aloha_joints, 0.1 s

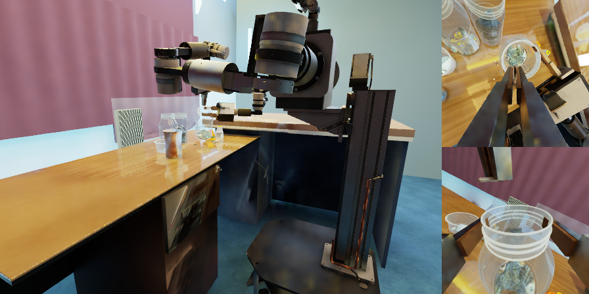R joints -22 79 -8 -114 -27 80 69, 547 -83 193, 91 41 3, 37 -84 40, 70. L joints -9 98 -10 -78 -79 76 -74, 530 -49 240, 31 -38 -87, -32 -91 28, 4. Camera -160 1014 290, 47 -85 -23, -88 -48 0
[-0.158, 1.717, -0.169, -1.368, -1.385, 1.331, -1.284, 0.05, -0.385, 1.373, -0.134, -1.995, -0.467, 1.400, 1.198, 0.95]

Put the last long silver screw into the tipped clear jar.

[-0.155, 1.743, -0.160, -1.326, -1.385, 1.319, -1.266, 0.00, -0.385, 1.373, -0.134, -1.995, -0.467, 1.400, 1.198, 0.40]
